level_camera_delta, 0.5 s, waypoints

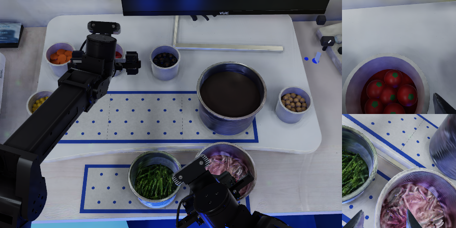R 70 775 285, -26 63 73, 82 -26 51, 40. L -153 797 627, 0 60 80, 100 0 0, 87. Camera 857, 1 86 50, 100 -1 0

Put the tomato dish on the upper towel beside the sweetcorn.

R500500500500500500501 L500511526501501500468
